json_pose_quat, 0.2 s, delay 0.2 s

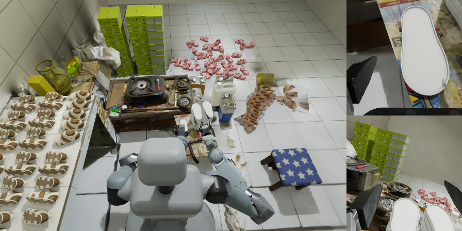R 510 -220 538, 96 24 13, 19 -92 34, 80. L 523 -101 316, 72 -8 -69, -10 -99 1, 96. Camera -166 -37 1580, 55 0 -84, -2 -100 -1
{"right": {"position": [0.510, -0.220, 0.538], "rotation": [0.040, 0.632, 0.195, 0.749], "gripper": 0.080}, "left": {"position": [0.523, -0.101, 0.316], "rotation": [0.023, 0.918, -0.045, 0.394], "gripper": 0.096}}

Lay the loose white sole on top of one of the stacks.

{"right": {"position": [0.528, -0.219, 0.562], "rotation": [0.048, 0.597, 0.346, 0.722], "gripper": 0.086}, "left": {"position": [0.522, -0.119, 0.307], "rotation": [0.004, 0.919, -0.004, 0.394], "gripper": 0.092}}
